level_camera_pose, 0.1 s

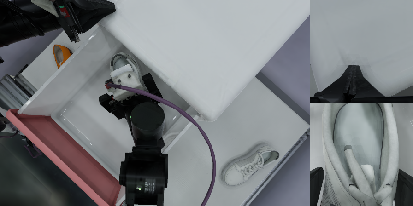R -63 515 73, -34 48 81, 90 -7 42, 74. L -88 361 206, 91 15 39, 39 2 -92, 0. Camera 870, 0 100 6, 100 0 0
R484629268466548581590493542074 L478590302591515539539502408000

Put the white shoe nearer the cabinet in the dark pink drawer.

R483629267465550579589491545033 L479597303589523539540499408000
